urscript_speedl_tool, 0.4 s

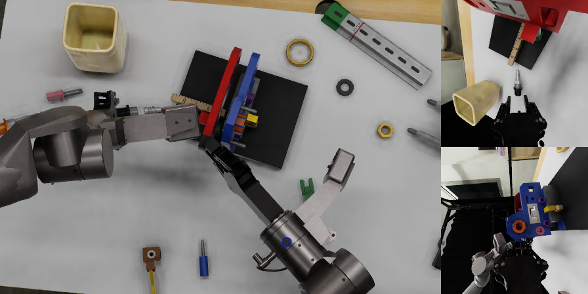R -13 955 198, -66 6 75, -3 99 -10, 12. L -166 1040 267, 4 92 39, 12 38 -92, 35. Camera 1087, 0 98 20, 100 0 0

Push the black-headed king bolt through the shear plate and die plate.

speedl(in_tool([0.000, 0.000, 0.000, 0.00, 0.00, 0.00]), a=5) # right
rq_move(255) # right
speedl(in_tool([0.002, 0.001, 0.030, 0.00, 0.00, 0.00]), a=5) # left
rq_move(121) # left
